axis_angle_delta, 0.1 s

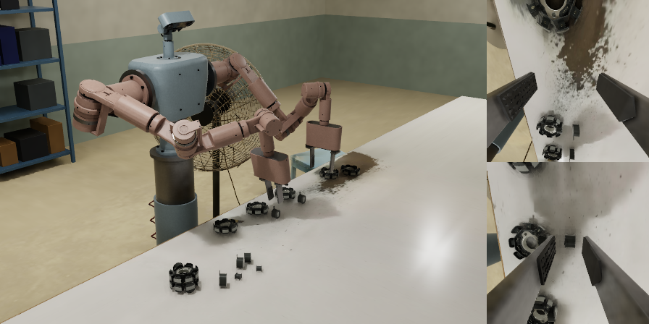R 455 25 80, 3 23 -97, 99 -14 0, 35. L 454 398 83, 0 -1 -100, 100 -5 0, 82. Camera 1332 -1479 851, -53 78 -34, 83 56 0

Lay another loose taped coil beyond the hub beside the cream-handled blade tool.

right position: 0.0 0.0 0.3; rotation: 0.72 -0.36 -0.59 0.4; gripper: 3.4
left position: 0.0 0.0 0.0; gripper: 8.2
